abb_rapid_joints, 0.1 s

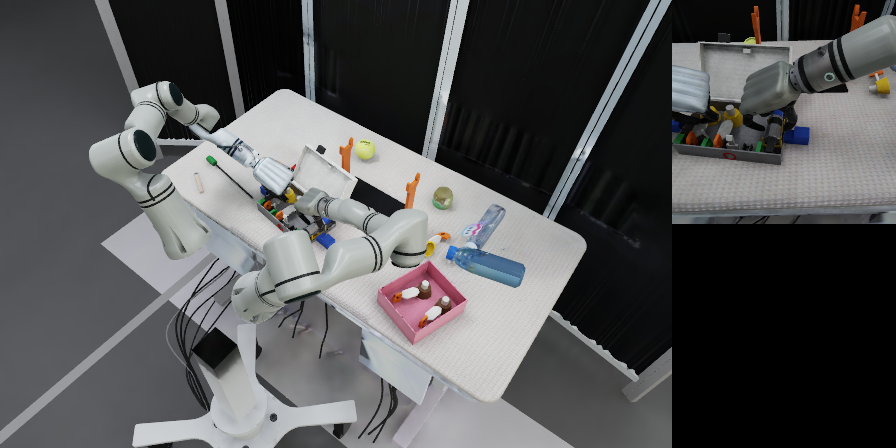R joints 63 -95 33 -81 -63 -7 -67, 348 44 33, -19 -12 -98, 11 98 -14, 39, tips -17 94 114, -33 127 135, -29 87 77, -41 86 60, -60 81 54. L joints -50 -82 5 -47 141 69 -11, 365 201 32, -12 0 -99, 1 -100 0, 0, tips 12 98 101, 39 103 131, 36 84 80, 49 85 63, 64 81 53. Camera -328 -574 1150, 50 40 -77, 63 -78 0
T_ROB_R: MoveAbsJ [63.0,-94.8,33.0,-80.7,-62.6,-6.9,-67.2], vmax, fine, tool0;
T_ROB_R: g_MoveTo 39.4;
T_ROB_R: Set_thumb [-17.5,93.7,114.2];
T_ROB_R: Set_index [-32.7,127.1,135.5];
T_ROB_R: Set_middle [-28.6,86.9,77.5];
T_ROB_R: Set_ring [-40.9,86.0,60.1];
T_ROB_R: Set_little [-59.9,80.9,54.4];
T_ROB_L: MoveAbsJ [-50.0,-82.1,4.8,-47.0,140.8,69.3,-11.4], vmax, fine, tool0;
T_ROB_L: g_MoveTo 0.0;
T_ROB_L: Set_thumb [12.4,98.1,100.6];
T_ROB_L: Set_index [38.8,102.5,131.3];
T_ROB_L: Set_middle [35.6,84.3,80.5];
T_ROB_L: Set_ring [48.6,85.3,63.4];
T_ROB_L: Set_little [64.2,81.1,53.3];

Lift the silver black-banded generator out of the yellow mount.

T_ROB_R: MoveAbsJ [62.1,-96.1,33.5,-79.8,-63.0,-7.3,-68.1], vmax, fine, tool0;
T_ROB_R: g_MoveTo 46.3;
T_ROB_R: Set_thumb [-17.4,93.9,113.9];
T_ROB_R: Set_index [-32.7,126.7,135.4];
T_ROB_L: MoveAbsJ [-49.6,-83.4,4.9,-45.3,140.9,70.0,-11.6], vmax, fine, tool0;
T_ROB_L: Set_index [39.0,103.2,131.7];
